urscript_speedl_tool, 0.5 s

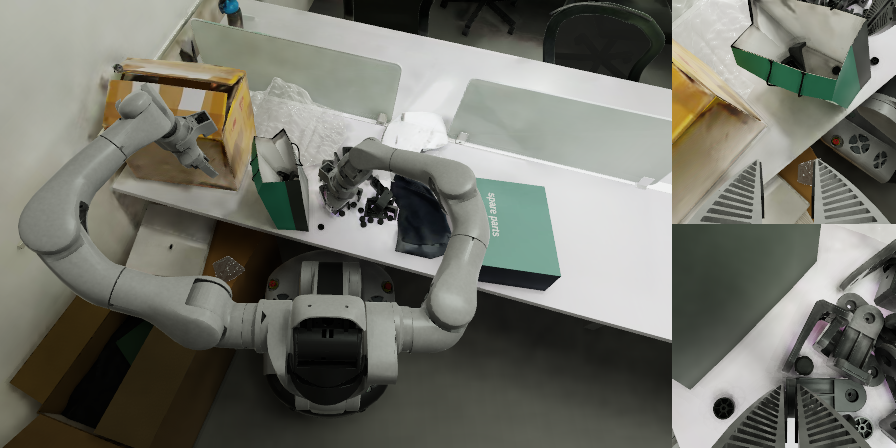R 7 1255 742, -17 97 19, 71 -1 70, 9. L -349 976 709, 13 96 23, 57 12 -81, 47. Camera 1294, 1 88 47, 100 -2 0

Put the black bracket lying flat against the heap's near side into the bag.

speedl(in_tool([0.015, -0.060, -0.201, 0.03, 0.04, -0.21]), a=5) # right
rq_move(255) # right
speedl(in_tool([0.000, 0.000, 0.000, 0.00, 0.00, 0.00]), a=5) # left
rq_move(152) # left
